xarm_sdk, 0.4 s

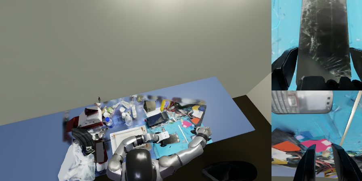R 254 -417 71, 35 10 -93, -26 97 0, 22. L 220 -201 16, 7 -63 -77, -99 -13 1, 72. Camera -87 11 1150, 56 -2 -82, -6 -100 -2
right.set_servo_cartesian([253.7, -417.2, 70.8, 179.8, 21.5, -165.0])
right.set_gripper_position(228)
left.set_servo_cartesian([219.7, -201.3, 15.6, 179.0, -39.7, -81.9])
left.set_gripper_position(755)

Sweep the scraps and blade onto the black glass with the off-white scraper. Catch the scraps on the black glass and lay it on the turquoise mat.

right.set_servo_cartesian([253.7, -417.2, 70.8, 179.9, 21.4, -164.9])
right.set_gripper_position(230)
left.set_servo_cartesian([216.5, -205.6, 12.2, 180.7, -39.3, -84.4])
left.set_gripper_position(624)
